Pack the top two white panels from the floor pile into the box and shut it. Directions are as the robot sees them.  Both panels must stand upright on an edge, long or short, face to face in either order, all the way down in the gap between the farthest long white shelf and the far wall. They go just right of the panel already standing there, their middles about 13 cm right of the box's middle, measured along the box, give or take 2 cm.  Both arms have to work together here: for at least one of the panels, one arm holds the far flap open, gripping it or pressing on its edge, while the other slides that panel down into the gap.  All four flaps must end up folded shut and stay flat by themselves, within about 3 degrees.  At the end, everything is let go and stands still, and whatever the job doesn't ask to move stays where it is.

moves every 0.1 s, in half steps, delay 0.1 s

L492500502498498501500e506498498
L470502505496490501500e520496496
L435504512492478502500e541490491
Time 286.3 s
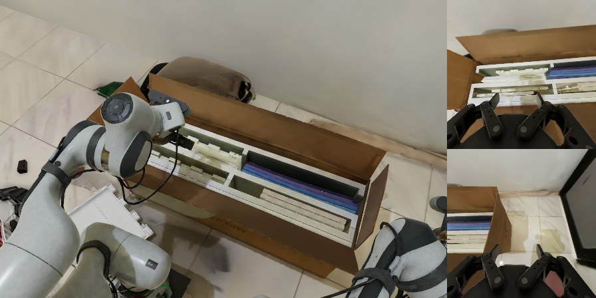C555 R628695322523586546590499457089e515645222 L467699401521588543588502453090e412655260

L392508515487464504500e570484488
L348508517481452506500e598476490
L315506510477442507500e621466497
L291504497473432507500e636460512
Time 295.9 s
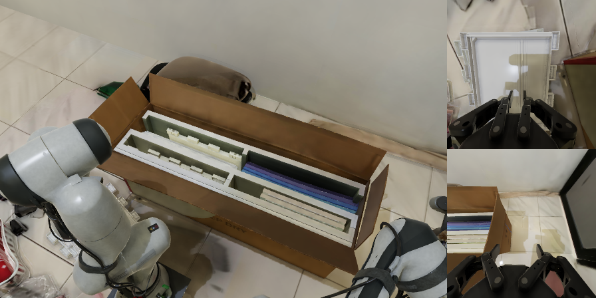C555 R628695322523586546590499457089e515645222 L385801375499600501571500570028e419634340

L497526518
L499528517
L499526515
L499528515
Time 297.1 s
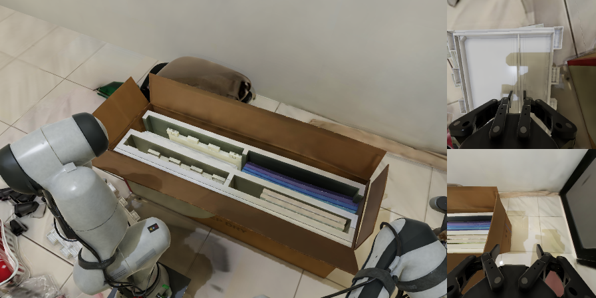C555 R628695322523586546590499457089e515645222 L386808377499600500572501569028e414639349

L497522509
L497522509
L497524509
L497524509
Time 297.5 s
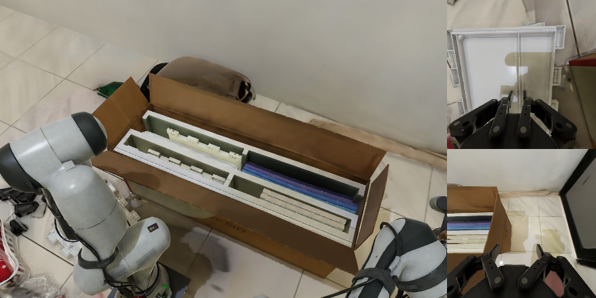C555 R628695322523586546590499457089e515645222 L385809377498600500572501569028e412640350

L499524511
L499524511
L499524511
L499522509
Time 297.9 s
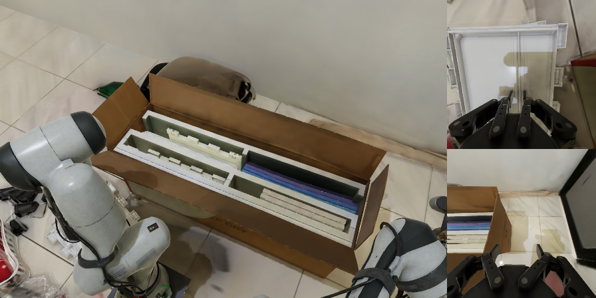C555 R628695322523586546590499457089e515645222 L385811377498600500572501569028e411641352

L499522509
L500500500500500500500
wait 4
L502498499
L502498499500500500472
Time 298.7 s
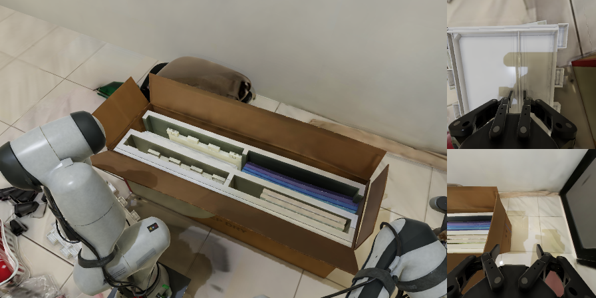C555 R628695322523586546590499457089e515645222 L385811377498600500572501569028e411642352

L502498499500500500472
L502498499500500500474
L501498497500500500488
hold
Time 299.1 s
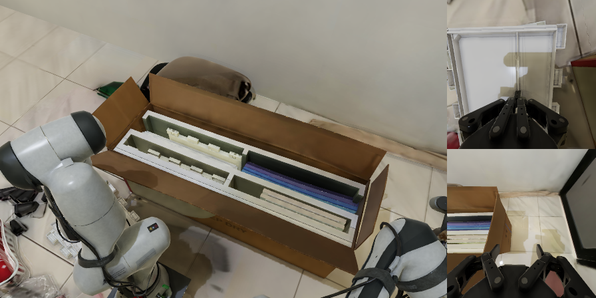C555 R628695322523586546590499457089e515645222 L385811378498600500573501569003e411642352

hold
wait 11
L497482499
L496466495
L490438488
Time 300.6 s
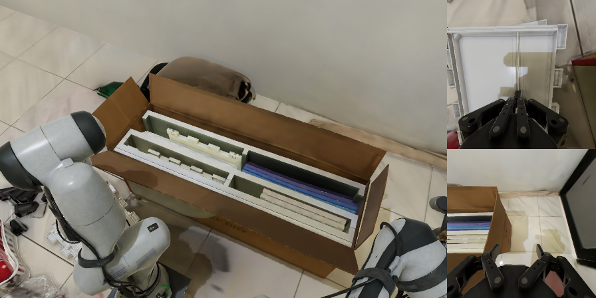C555 R628695322523586546590499457089e515645222 L385811377498600500572502569003e412641351

L484414484
L488426489
L488416489
L487414485
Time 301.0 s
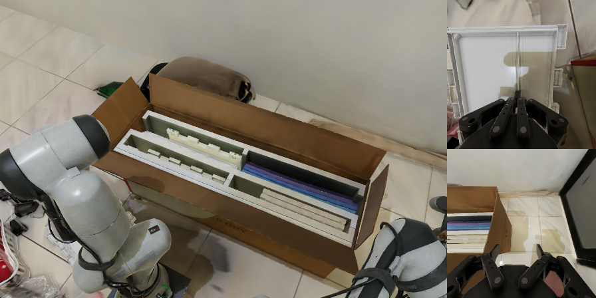C555 R628695322523586546590499457089e515645222 L383802374498600499572502570003e417635342

L484418484
L474414483
L467410481
L457408478
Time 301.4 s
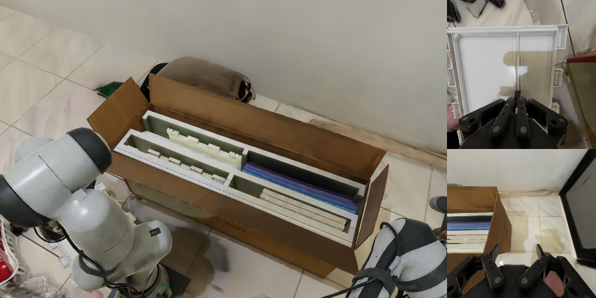C555 R628695322523586546590499457089e515645222 L381792370499600499573502568003e424630327

L445406471
L437404467
L432404465
L440424475
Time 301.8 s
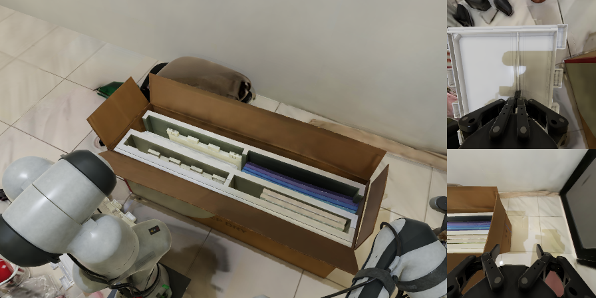C555 R628695322523586546590499457089e515645222 L376781366500600500572500569003e431628311

L435422474
L433420473
L425410467497504505498
L433424473497502505498
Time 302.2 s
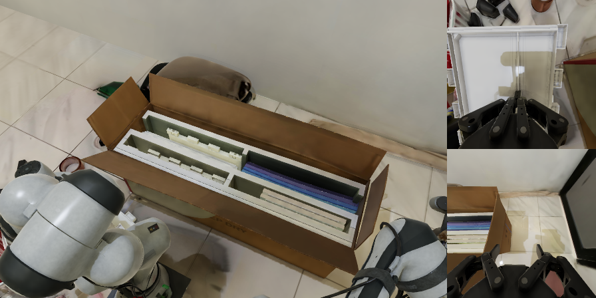C555 R628695322523586546590499457089e515645222 L371771363500600501572499569003e437629301

L435416474497506505498
L439410473497510505498
L439400473497514505498
L442388476497520505498
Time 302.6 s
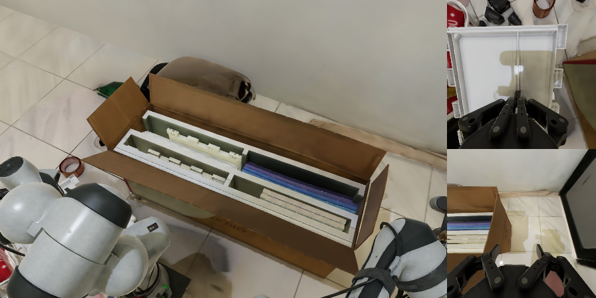C555 R628695322523586546590499457089e515645222 L367762360501600501575498567003e442631294

L449382478498524507498
L456382480498526507498
L462380485498530507498
L467380487498532507498
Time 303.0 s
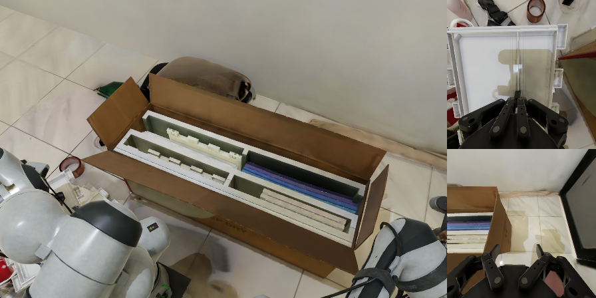C555 R628695322523586546590499457089e515645222 L363748358502600502582498557003e447633287

L470378493495534506498
L472376498495534506498
L473374502495534506498
L474376504495534506498
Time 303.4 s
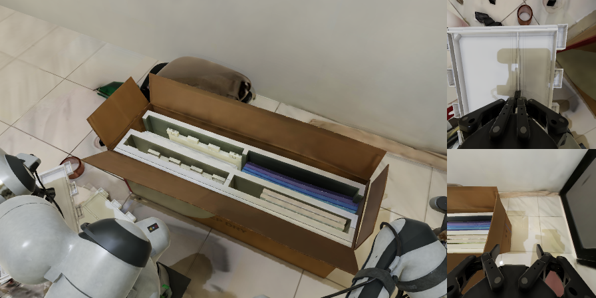C555 R628695322523586546590499457089e515645222 L362734357502600502591497542003e451636281

L478376505497536505498
L483374505497536505498
L485380507499534504498
L499382517501536502498
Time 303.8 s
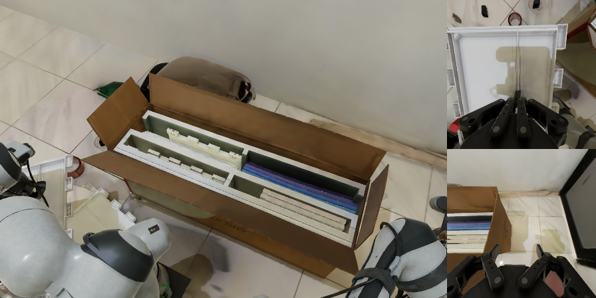C555 R628695322523586546590499457089e515645222 L362720356502600501597497525003e451638277

L512386525502538499498
L515400529504532499498
R490492507501500502460 L534410540506530494498
R481484514501500504460 L548418546510532491498
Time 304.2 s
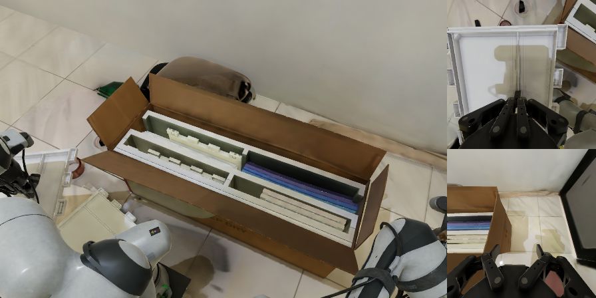C555 R628695322523586546590499457089e515645222 L364707358503600501600496507003e449640275

R474478519502500506460 L551426547510530491498
R457464530503500510472 L559432553510530491498
R442450541504498513488 L566436555511528488498
R431438547505498515500 L573438559513530488498
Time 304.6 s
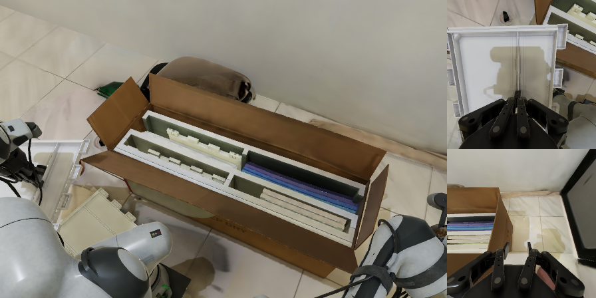C555 R625693324520587546590502457045e515645222 L375700364511599505599490489003e447641272

R444448536506498511500 L552448546510522491498
R443446537506500513500 L552448546510522491498
R435444539507500515500 L557448549510522491498
R424436545507500517500 L570444555511526488498
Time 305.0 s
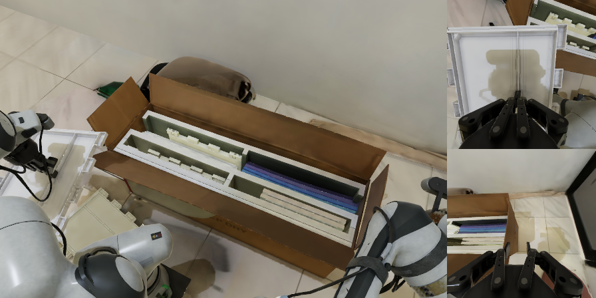C555 R619687330516587547590506457045e515644222 L383697369517598507596485478003e445641271

R437446534506500513500 L554450546510520491498
R436444535504498513500 L557448547510522491498
R432444536504498513500 L560446550511524488498
R426436544505498517500 L573444557513526488498
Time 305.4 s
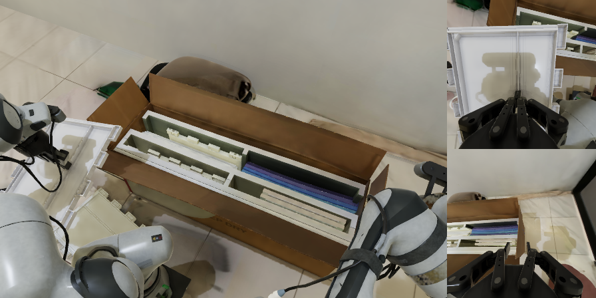C555 R611680335511587549590512458045e516644222 L392694374523597509592481466003e443642270

R440448536504500513500 L555450548510520491498
R441446538504500513500 L557450549510520491498
R437446541505500515500 L562448552509524489498
R429440548505498517500 L573444557510528486498
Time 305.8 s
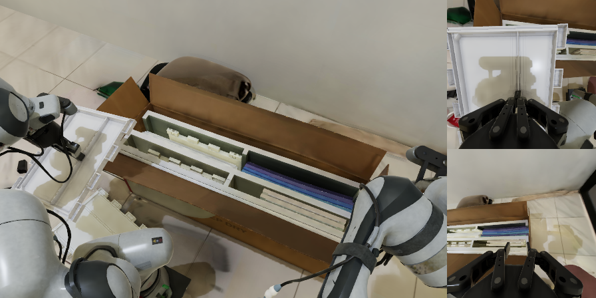C555 R602673340506586551589518459045e517644222 L402691379530595510586478455003e440641270

R445452538502498514500 L555450548510520491498
R446450540502498514500 L556450551508520491498
R443448545501500516500 L562450556509522489498
R435442552502500518500 L572446563510528486498
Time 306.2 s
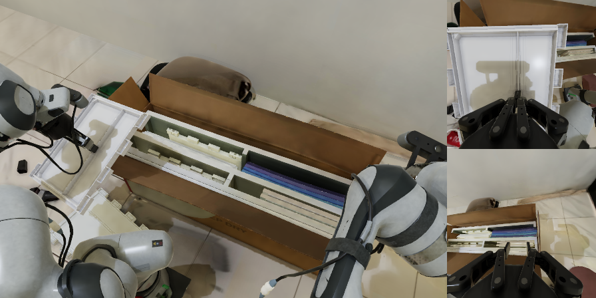C555 R594667345502585553589523460045e518644222 L412687384537592511579475444003e436641270

R449454543500500515500 L553454555507522489498
R449452545500498515500 L554454558505522490498
R446448547501498516500 L560454563507524487498
R435440552502498518500 L570450568508528487498
